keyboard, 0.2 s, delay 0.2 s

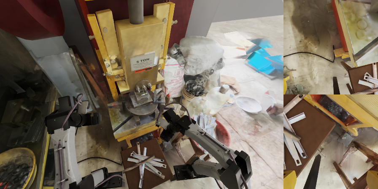R 141 747 298, -22 95 21, 54 -6 84, 72. L -320 580 309, -4 88 48, 99 -1 10, 94. Camera 1603, -2 77 64, 100 3 0

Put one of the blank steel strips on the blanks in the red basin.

R> a17 f19 s14 q7 l1 x19
